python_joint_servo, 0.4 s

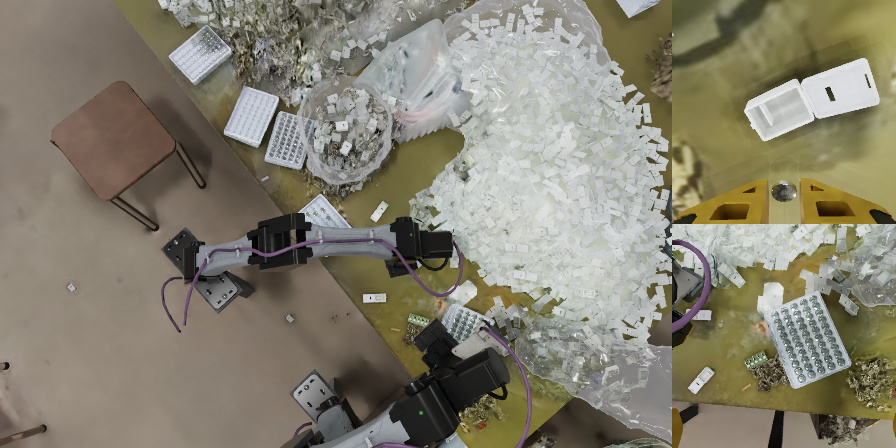R joints -13 76 99 -83 -7 -11, 276 -272 321, 51 1 -86, 1 -100 -1, 93. L joints -40 136 114 -66 0 -9, 358 -69 34, 3 -2 -100, -52 -85 0, 10. Camera 136 -95 1357, 13 14 -98, 73 -69 0
right.servo_j([-0.221, 1.330, 1.722, -1.441, -0.123, -0.195])
right.gripper.move(0.093)
left.servo_j([-0.696, 2.366, 1.985, -1.155, -0.006, -0.150])
left.gripper.move(0.010)

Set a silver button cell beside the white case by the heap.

left.servo_j([-0.688, 2.394, 1.983, -1.154, 0.002, -0.142])
left.gripper.move(0.005)
